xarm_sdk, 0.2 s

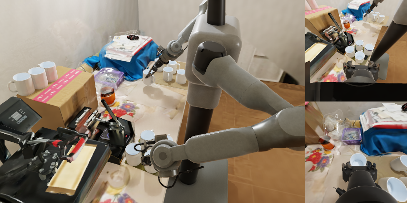R 397 -344 108, 60 -4 -80, -6 -100 0, 77. L 141 385 169, 27 -54 -80, -89 -45 0, 88. Camera 7 920 918, 21 -75 -62, -96 -27 1
right.set_servo_cartesian([397.0, -344.1, 107.8, -180.0, -37.1, -3.6])
right.set_gripper_position(727)
left.set_servo_cartesian([140.8, 385.3, 169.1, 179.9, -37.0, -63.4])
left.set_gripper_position(838)

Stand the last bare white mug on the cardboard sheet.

right.set_servo_cartesian([374.2, -409.7, 104.6, -179.9, -37.0, -8.1])
right.set_gripper_position(336)
left.set_servo_cartesian([140.7, 385.4, 169.0, 179.8, -36.9, -63.2])
left.set_gripper_position(850)
